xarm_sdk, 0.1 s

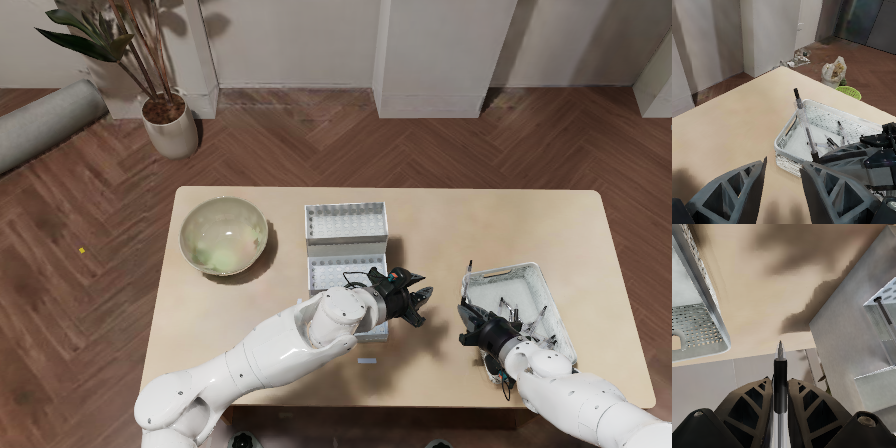R 535 -257 149, 73 42 -53, -34 91 25, 9. L 529 -147 260, 52 -69 -50, -76 -65 10, 23. Camera 68 8 1300, 50 2 -87, 6 -100 0
right.set_servo_cartesian([534.7, -256.6, 149.2, 155.1, 54.0, -179.9])
right.set_gripper_position(87)
left.set_servo_cartesian([528.5, -147.4, 260.3, 168.4, -59.2, -39.6])
left.set_gripper_position(232)

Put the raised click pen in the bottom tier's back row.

right.set_servo_cartesian([533.2, -240.5, 139.9, 155.0, 58.0, -176.2])
right.set_gripper_position(0)
left.set_servo_cartesian([529.6, -151.4, 262.9, 167.9, -59.4, -39.5])
left.set_gripper_position(244)
